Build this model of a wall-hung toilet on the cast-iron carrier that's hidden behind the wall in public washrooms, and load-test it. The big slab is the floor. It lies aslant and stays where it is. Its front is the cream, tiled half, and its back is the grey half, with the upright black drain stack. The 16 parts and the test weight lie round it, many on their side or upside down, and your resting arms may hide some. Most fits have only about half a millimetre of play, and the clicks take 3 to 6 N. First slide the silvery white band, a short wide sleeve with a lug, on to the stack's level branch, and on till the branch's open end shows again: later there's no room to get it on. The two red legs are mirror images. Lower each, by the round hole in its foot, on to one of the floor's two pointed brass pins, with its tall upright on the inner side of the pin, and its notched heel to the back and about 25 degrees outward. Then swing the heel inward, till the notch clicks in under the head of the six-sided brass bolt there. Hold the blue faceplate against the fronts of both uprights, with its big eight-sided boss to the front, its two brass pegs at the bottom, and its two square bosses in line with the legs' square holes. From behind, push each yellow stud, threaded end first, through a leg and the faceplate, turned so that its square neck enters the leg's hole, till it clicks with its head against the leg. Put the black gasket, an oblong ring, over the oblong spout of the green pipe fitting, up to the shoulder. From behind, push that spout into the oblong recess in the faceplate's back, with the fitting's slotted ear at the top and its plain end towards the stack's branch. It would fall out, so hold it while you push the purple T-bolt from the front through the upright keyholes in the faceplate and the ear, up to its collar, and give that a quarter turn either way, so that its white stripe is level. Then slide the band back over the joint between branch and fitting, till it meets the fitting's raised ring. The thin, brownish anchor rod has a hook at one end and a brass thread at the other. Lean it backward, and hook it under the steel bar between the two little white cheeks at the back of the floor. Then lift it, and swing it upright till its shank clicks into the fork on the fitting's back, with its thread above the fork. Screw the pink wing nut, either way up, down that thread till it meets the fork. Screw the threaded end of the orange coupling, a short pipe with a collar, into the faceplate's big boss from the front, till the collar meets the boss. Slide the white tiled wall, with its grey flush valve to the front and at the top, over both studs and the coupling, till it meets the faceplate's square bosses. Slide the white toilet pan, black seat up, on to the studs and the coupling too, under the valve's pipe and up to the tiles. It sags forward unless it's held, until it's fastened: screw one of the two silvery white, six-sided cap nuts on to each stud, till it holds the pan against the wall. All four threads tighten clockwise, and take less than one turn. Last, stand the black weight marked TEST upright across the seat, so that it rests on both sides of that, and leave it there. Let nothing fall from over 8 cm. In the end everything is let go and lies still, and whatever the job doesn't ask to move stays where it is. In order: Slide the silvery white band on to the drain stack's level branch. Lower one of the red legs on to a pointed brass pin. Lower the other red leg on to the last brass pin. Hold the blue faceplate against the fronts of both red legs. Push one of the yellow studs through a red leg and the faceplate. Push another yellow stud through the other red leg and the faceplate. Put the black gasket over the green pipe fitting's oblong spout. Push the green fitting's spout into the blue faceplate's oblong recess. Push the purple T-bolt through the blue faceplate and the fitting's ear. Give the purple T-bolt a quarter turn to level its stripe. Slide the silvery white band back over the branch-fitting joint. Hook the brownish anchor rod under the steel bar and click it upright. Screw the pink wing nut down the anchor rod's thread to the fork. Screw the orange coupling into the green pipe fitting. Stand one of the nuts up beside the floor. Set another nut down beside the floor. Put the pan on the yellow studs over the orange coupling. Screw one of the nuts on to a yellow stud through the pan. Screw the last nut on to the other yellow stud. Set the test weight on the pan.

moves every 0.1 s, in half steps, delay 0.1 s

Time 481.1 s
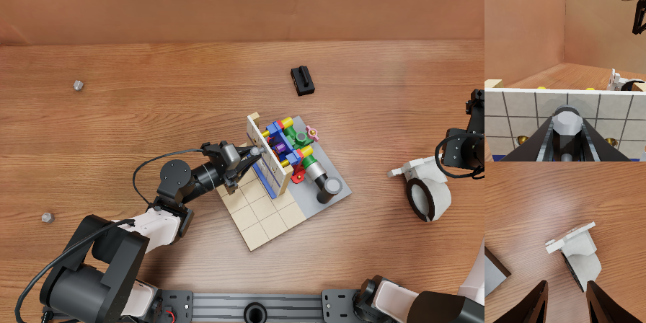C569 R603659317516592537597492478034 L504675323588503547547500412020

L507500506
L509500505
L506498504
L503500503
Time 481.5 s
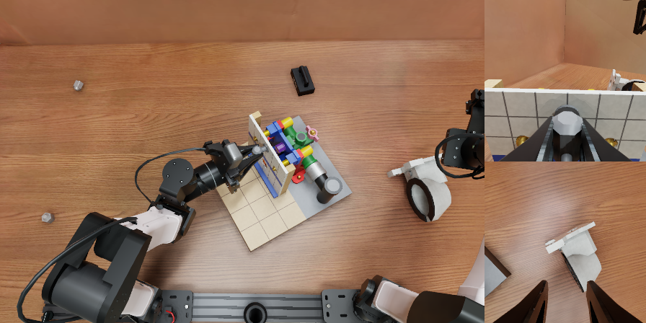C569 R603659317516592537597492478034 L505675324588503547547501412020

hold
hold
L505498502
L506498504
L509498505
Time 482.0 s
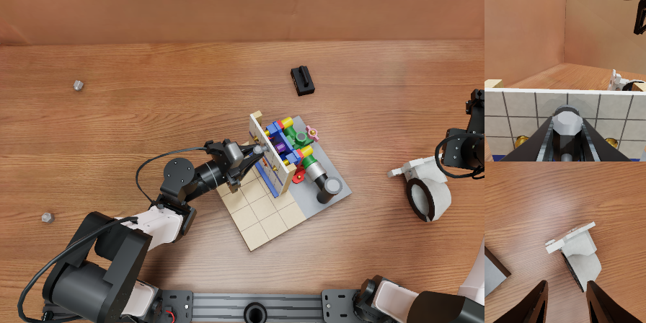C569 R603659317516592537597492478034 L506675324588503547547500412020

L510500507
L511500506
L510500507
L506500504
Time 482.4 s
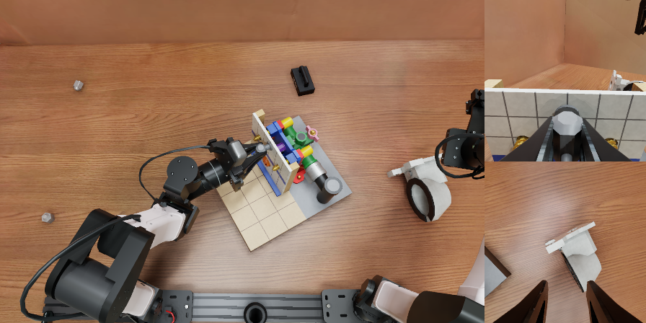C569 R603659317516592537597492478034 L508675325588503547547500412020

hold
hold
hold
L503500503
L506500504
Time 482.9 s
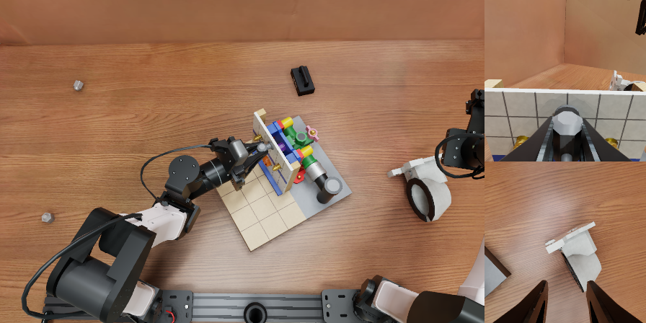C569 R603659317516592537597492478034 L508675325588503547547500412020

L509500505
L509500505
L509500505
L509500505
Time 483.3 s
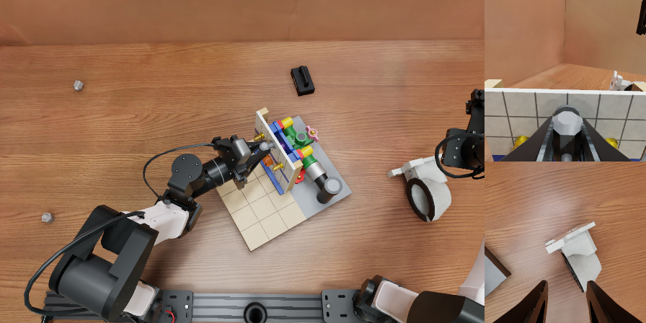C569 R603659317516592537597492478034 L510675326588503547547500412020

L509500505
L509500505
L506500504
hold
